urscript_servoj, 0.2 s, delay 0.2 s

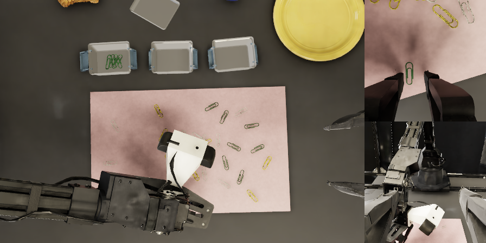R joints 1 -54 67 -2 -17 0, -3 -182 323, -2 100 8, 100 1 2, 62. L joints -12 28 6 0 57 -81, -85 34 20, 0 -1 -100, -34 -94 0, 20. Camera 3 -3 862, 7 2 -100, 0 -100 -2
servoj([0.0151, -0.9408, 1.1765, -0.0317, -0.2889, 0.0064]) # right
rq_move(3) # right
servoj([-0.2090, 0.4818, 0.1018, 0.0051, 0.9921, -1.4208]) # left
rq_move(173) # left

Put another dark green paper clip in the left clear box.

servoj([-0.2174, 0.4964, 0.1099, -0.0010, 0.9963, -1.4167]) # left
rq_move(167) # left
